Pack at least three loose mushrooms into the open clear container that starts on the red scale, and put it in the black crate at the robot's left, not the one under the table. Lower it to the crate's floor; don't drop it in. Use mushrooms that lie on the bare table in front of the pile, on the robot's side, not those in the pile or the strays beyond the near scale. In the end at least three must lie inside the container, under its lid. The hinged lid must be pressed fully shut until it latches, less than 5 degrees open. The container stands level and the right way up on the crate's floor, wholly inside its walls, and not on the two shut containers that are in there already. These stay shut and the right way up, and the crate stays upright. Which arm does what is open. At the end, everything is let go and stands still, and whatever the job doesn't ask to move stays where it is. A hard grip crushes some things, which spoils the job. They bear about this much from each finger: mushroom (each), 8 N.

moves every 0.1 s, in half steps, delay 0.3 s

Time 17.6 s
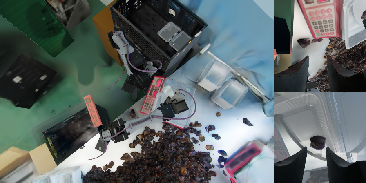C577 R548730275524591535581501442035 L511716301534591475574458447032

hold
hold
hold
hold
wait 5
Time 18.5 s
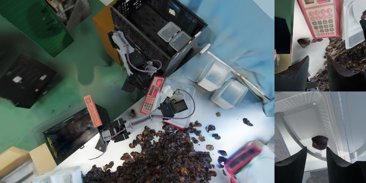C577 R547731275522591534582501443035 L511716301534591475574458447032

hold
hold
hold
hold
R500464500
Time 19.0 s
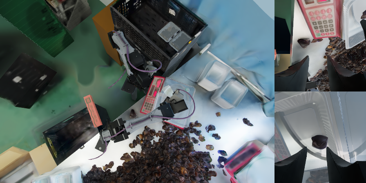C577 R547731275523591534582501442035 L511716301534591475574458447032

R500428500
R494404483500502496519
R484408468499502494519
R463450447495502498510
R466468439496502495500
R458490427493504499500
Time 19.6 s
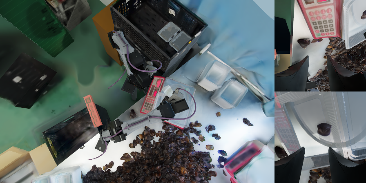C577 R542721273518593532582504443048 L511716301534591475574458447032

R472504443494502501500
R469512446493502504500
R462514441492502506500
R452512430491504504500
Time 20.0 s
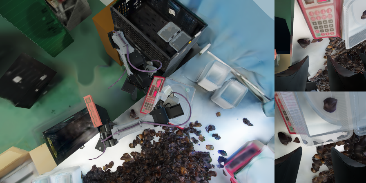C577 R533715265519594529582502442053 L511716301534591475574458447032

R468506444493502504500
R466504445493502504500
R462510441491502504500
R448514430490504507500
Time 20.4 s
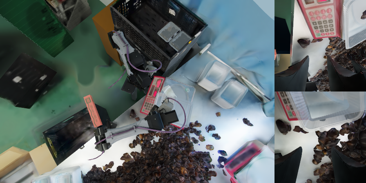C577 R526717257516595526581502442053 L511716301534591475574458447032

R466508445493502504500
R467508447493502504500
R460514442492502506500
R446516431491502509500
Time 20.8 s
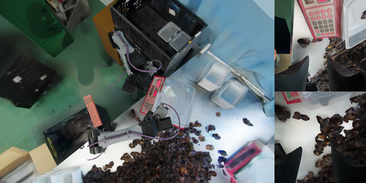C577 R517717248514597522581502441053 L511716301534591475574458447032

R465510446493502504500
R466514448493500504500
R459520444492500506500
R450524433491502509500
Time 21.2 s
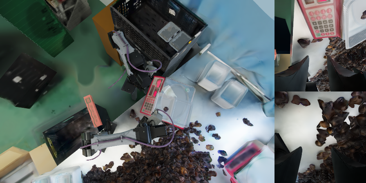C577 R508718239511598518580502440053 L511716301534591475574458447032

R464516449492500506500
R464520449492500506500
R459528444492500506500
R448532434491500509500
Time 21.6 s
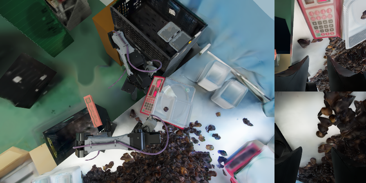C577 R501720231509599514580501439053 L511716301534591475574458447032

R465522450492498506500
R466526452492498506500
R458532447493498508500
R449538436491500509500
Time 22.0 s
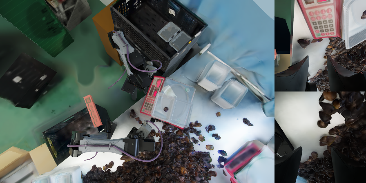C577 R493724223507599510579501438053 L511716301534591475574458447032

R469528451494498505500
R467528451492496506500
R462532445492498506500
R450536438491498509500
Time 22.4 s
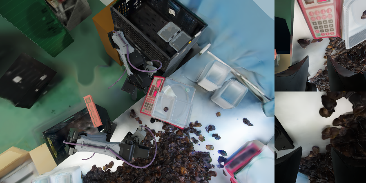C577 R485728216504600507578501438053 L511716301534591475574458447032

R465528450493496508500
R465528450493494508500
R458532445493496508500
R446536440493498508500
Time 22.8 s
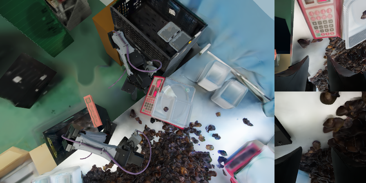C577 R477733208501600503577501437053 L511716301534591475574458447032

R461526452495494507500
R461528452495492509500
R457530448495494509500
R449534447496496511500
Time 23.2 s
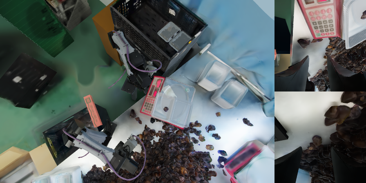C577 R470738200499600499576500436053 L511716301534591475574458447032

R456528455496494511500
R464524462497494508500
R469522468497494508500
R472520474500496509500
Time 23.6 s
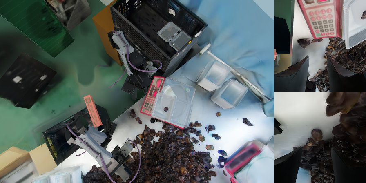C577 R463742193498600496576499435053 L511716301534591475574458447032

R476518478502496508500
R480516481502498508500
R479516484502498508500
R480516486503500505500
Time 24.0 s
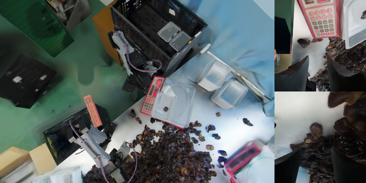C577 R459745188496600493577498437053 L511716301534591475574458447032

R480516486503502505500
R481516485503500505500
R484514490504500507500
R488512495505500506500
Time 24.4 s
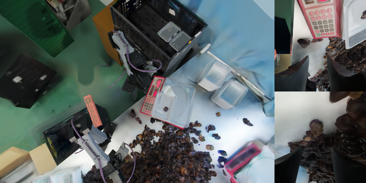C577 R457746186495600491578499437053 L511716301534591475574458447032

R491510495504502505500
R492510497504502505500
R492510497504504503500
R492510497504504503500
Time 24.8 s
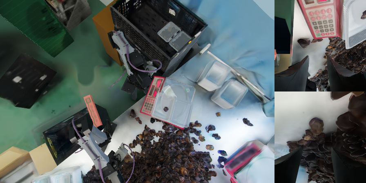C577 R456747185494599491579499438053 L511716301534591475574458447032

R493506499
R495504498
hold
hold
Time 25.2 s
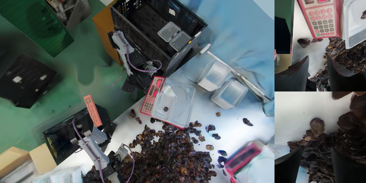C577 R455747184493599492578500437053 L511716301534591475574458447032

hold
hold
R503524501500504500500
R505548502500510500500
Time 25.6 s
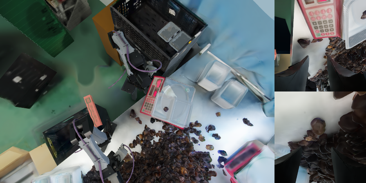C577 R455748184493599493578501437053 L511716301534591475574458447032

R501558506504510503500
R498554510504508503500
R502542508501504502495
R502534508501502502495
R503526505503502501495
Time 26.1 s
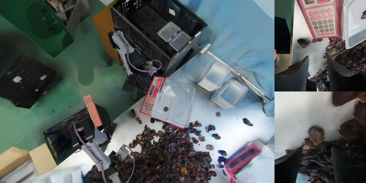C577 R455755183493599492576501435053 L511716301534591475574458447032

R503522505502500499495
R503514505500500500495
R503510505
R504504505502500499495
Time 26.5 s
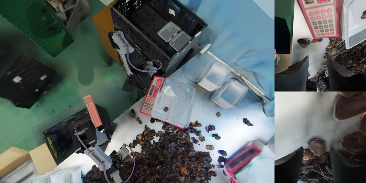C577 R455761184492599493575501434047 L511716301534591475574458447032

R504504505502500499495
R504504507502500499495
R504504507503500501495
R504504507503500501495
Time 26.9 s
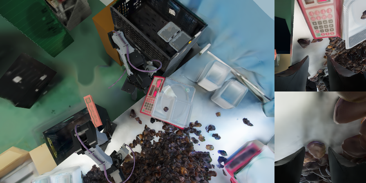C577 R455762183492599492575501434042 L511716301534591475574458447032

R501502506502502499495
R501502506502502499495
R500502504502500499495
R500502504502500499495
